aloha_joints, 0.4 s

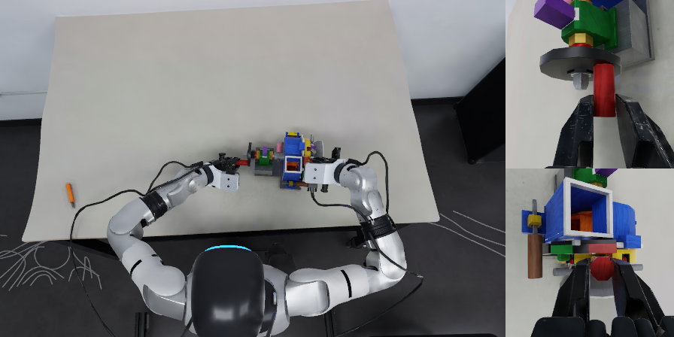R joints -24 -73 12 -8 13 9 63, 320 -191 155, 48 48 -73, 85 -7 52, 15. L joints -60 51 -74 2 -13 5 -17, 357 9 75, 49 -68 -55, -70 7 -71, 16. Camera -10 -36 1051, 34 0 -94, -1 -100 -1
[-1.040, 0.884, -1.299, 0.041, -0.225, 0.091, -0.295, 0.19, -0.425, -1.270, 0.202, -0.147, 0.221, 0.161, 1.101, 0.18]

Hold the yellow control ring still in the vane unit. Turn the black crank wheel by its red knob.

[-1.126, 0.850, -1.258, 0.149, -0.273, 0.060, -0.394, 0.08, -0.435, -1.268, 0.209, -0.137, 0.224, 0.177, 1.108, 0.00]
